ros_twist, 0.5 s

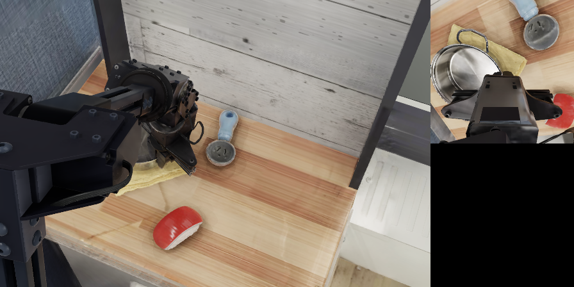R 331 74 28, 7 16 -98, -39 -91 -18, 5. Camera 5 -133 617, 52 22 -83, 39 -92 0

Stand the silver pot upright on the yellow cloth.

twist: {linear: {x: -0.002, y: 0.002, z: -0.002}, angular: {x: 0.00, y: -0.01, z: -0.01}}
gripper: {position: 0.027}
